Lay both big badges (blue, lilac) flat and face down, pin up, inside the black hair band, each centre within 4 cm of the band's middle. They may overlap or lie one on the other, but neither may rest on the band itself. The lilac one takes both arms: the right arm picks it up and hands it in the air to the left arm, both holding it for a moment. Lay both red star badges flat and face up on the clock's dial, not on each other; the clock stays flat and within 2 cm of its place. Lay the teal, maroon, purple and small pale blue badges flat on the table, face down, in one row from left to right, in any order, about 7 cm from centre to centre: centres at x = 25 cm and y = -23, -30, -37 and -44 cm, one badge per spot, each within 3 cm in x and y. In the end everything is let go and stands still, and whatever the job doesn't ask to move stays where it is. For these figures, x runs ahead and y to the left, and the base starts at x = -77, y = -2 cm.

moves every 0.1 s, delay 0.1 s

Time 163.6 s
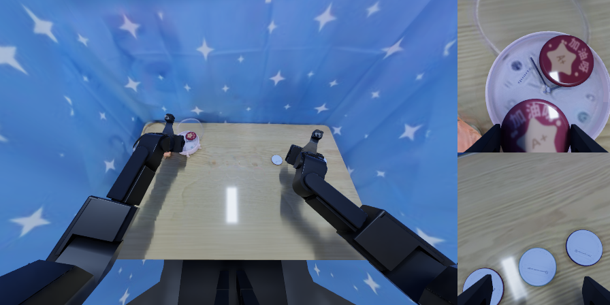C560 R578631323529571565591500459062e610598240 L450639342510581557599499484048e418600240

L501508504
L501509503
L501509503
L501508502
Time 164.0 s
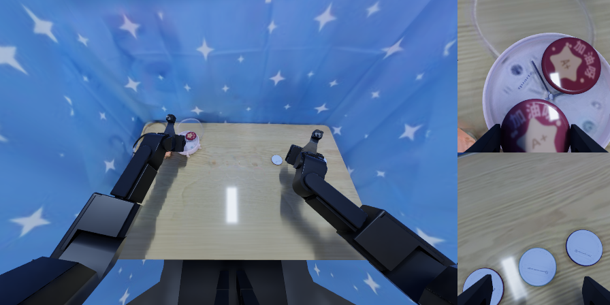C560 R578631323529571565591500459062e610598240 L450641343510582557599499485048e419601242

L501508501
L501508500
L501507500
L500505500
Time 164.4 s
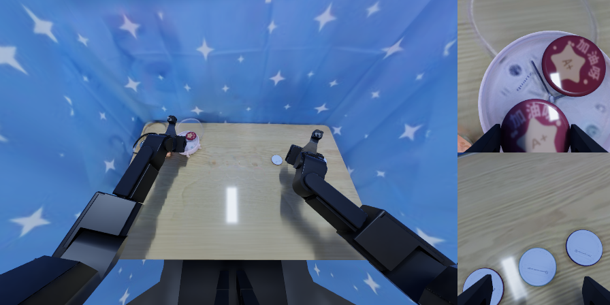C560 R578631323529571565591500459062e610598240 L450643344510582557599499485048e420601242

L500504500
L500503500
L501503500
L501502500
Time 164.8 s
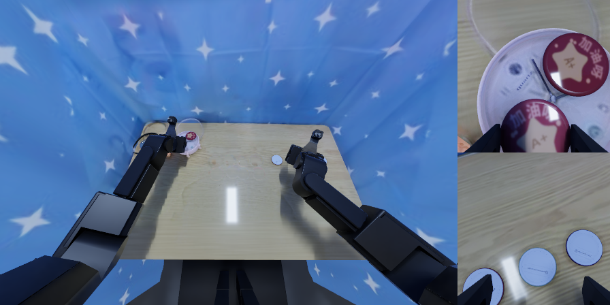C560 R578631323529571565591500459062e610598240 L450644344510582557599499485048e420601242

L501502500
hold
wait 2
L500500500500500500514
L500500500500500500514
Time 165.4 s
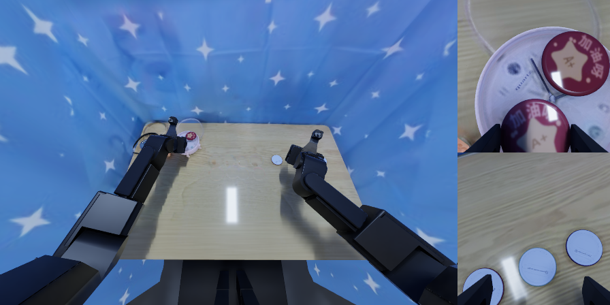C560 R578631323529571565591500459062e610598240 L450644344509582557599500484048e420601243

L500500500500500500513
hold
hold
hold
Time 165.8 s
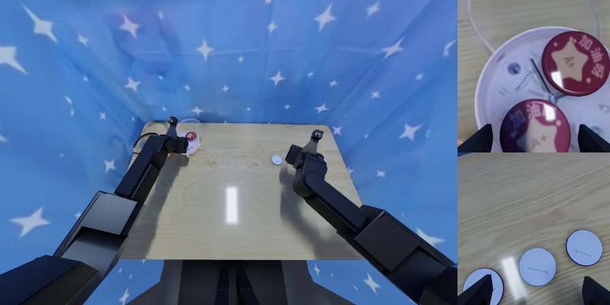C560 R578631323529571565591500459062e610598240 L450645344509582557599500484060e420601243

hold
L500496500
L500493500
L500486496501499500500
L500480492503498500500
L501474480508497500500
L500477466509495499500
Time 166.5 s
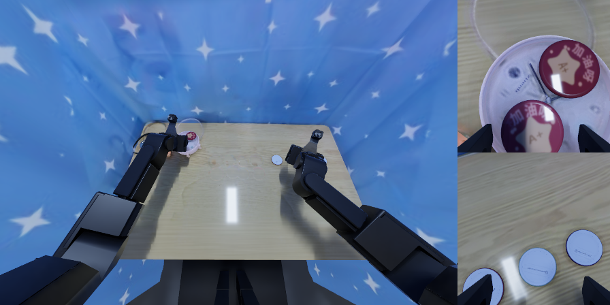C560 R578631323529571565591500459062e610598240 L451639343507580559599501487060e420601240

L500483457509495498500
L500483461510495499500
L499483467509496499500
L502488476506498498500
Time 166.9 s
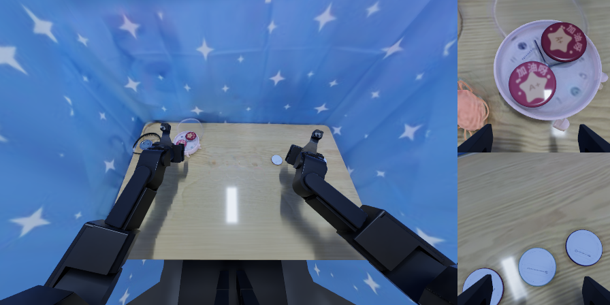C560 R578631323529571565591500459062e610598240 L451634330503572569600502494060e420603225

L501491480505497499500
L499491482505497499500
L500493480504498498500
L499495482503498499500
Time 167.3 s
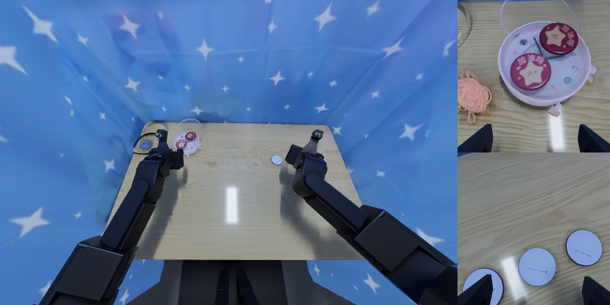C560 R578631323529571565591500459062e610598240 L451631324501567575600501497060e422604217

L498495486502497500500e507500481
L500495488
L500496488502498498500
L498496488
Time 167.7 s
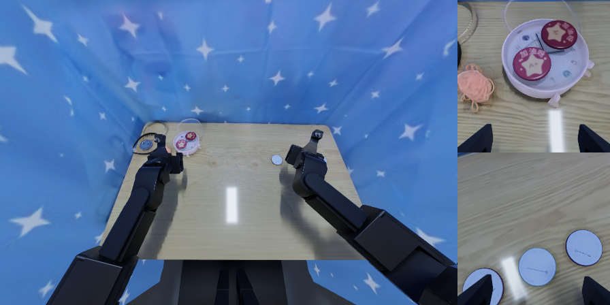C560 R578631324529571565591500459062e610598240 L451629320500563577600501500060e424604211

L497497486501498499500
L498496488
L499497491
L499498494
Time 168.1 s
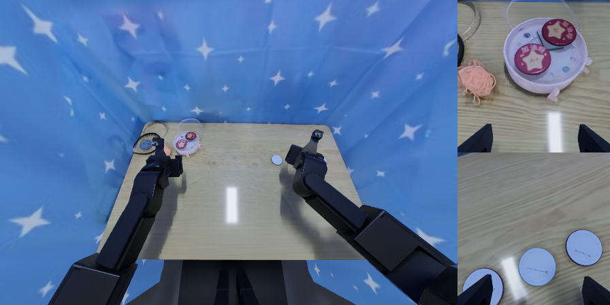C560 R578631324529571565591500459062e610598240 L451629318499563578600500501060e424604208

L498498496
L498498496
L498498495
L499499496
L499499497
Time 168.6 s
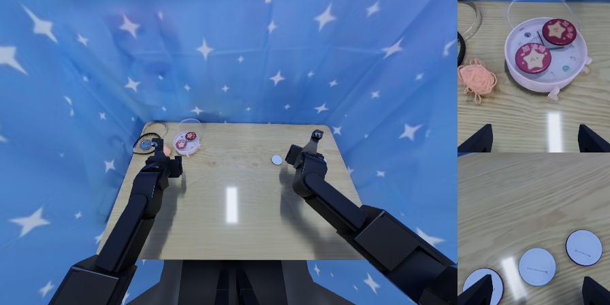C560 R578631324529571565591500459062e610598240 L451629317499563578600500501060e424604208

hold
hold
hold
hold
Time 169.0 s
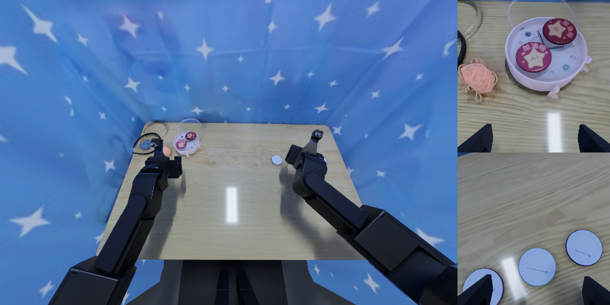C560 R578631324529571565591500459062e610598240 L451628317499563578600500501060e424604207

hold
hold
hold
hold
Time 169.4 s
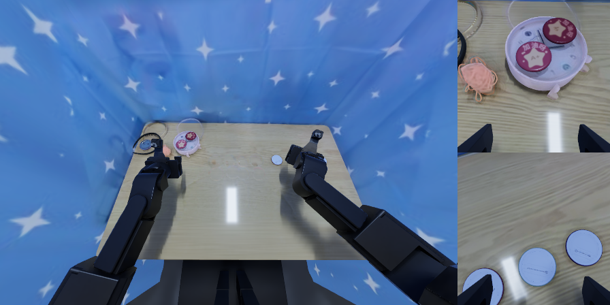C560 R578631324529571565591500459062e610598240 L451628316499563578600500501060e424604207

hold
hold
hold
hold
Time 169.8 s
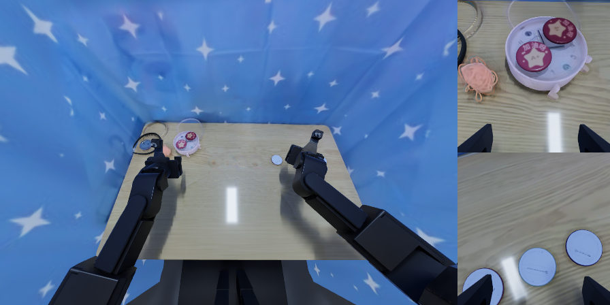C560 R578631324529571565591500459062e610598240 L451628316499563578600500501060e424604207

hold
hold
hold
hold
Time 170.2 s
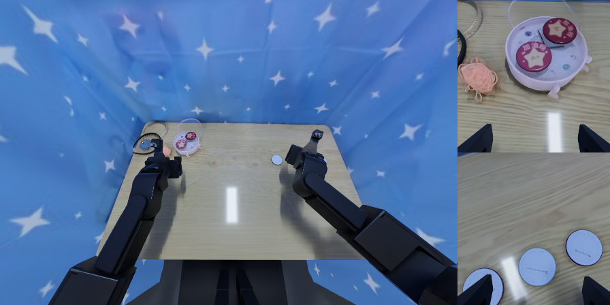C560 R578631324529571565591500459062e610598240 L451628316499563578600500501060e424604207

done
